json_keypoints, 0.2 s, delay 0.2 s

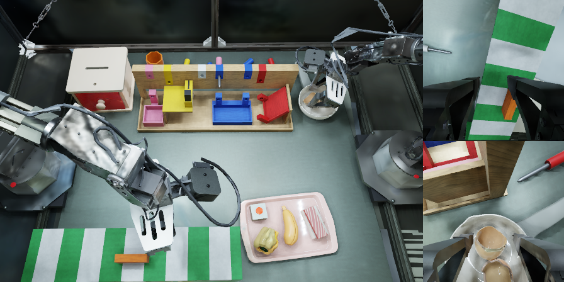R 214 -277 34, 11 39 -91, 96 -26 1, 53. L -172 115 191, -13 -8 -99, -96 -24 15, 34. Camera -289 26 770, 44 -1 -90, -2 -100 1
{"right": {"points": [200.6, -324.0, 143.5, 179.2, -267.8, 33.5, 249.3, -286.9, 34.1]}, "left": {"points": [-156.2, 124.7, 309.4, -198.4, 108.5, 194.9, -146.2, 121.3, 186.8]}}

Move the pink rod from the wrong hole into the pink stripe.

{"right": {"points": [200.2, -323.6, 185.2, 180.0, -267.2, 75.2, 249.7, -286.1, 76.4]}, "left": {"points": [-12.2, 55.8, 309.9, -75.7, 18.4, 211.3, -36.0, 48.2, 189.4]}}
